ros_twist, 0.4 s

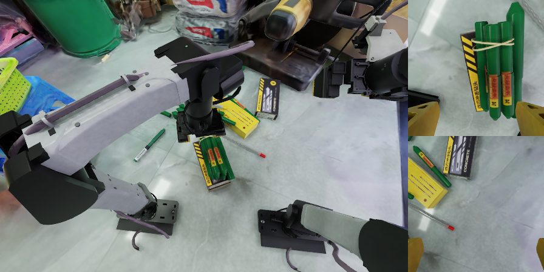R 271 -265 320, 47 2 -88, 2 -100 -1, 94. L 191 60 207, 5 4 -100, 26 -97 -2, 64. Camera -31 10 618, 47 9 -88, 10 -99 -5

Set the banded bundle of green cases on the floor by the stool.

right_twist: {linear: {x: 0.000, y: 0.000, z: 0.000}, angular: {x: 0.00, y: 0.00, z: 0.00}}
right_gripper: {position: 0.094}
left_twist: {linear: {x: -0.017, y: -0.049, z: -0.023}, angular: {x: -0.01, y: 0.10, z: 0.07}}
left_gripper: {position: 0.058}
